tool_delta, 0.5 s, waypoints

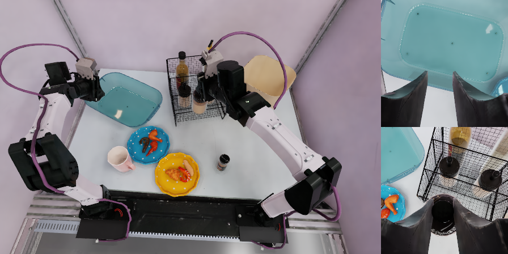R 50 549 501, -48 37 79, 86 0 52, 23. L -371 658 561, 23 59 77, 96 -1 -28, 31. Camera 864, 2 86 51, 100 -2 0

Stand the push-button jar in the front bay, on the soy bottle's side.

R512488554499497500489 L500500500500500500499
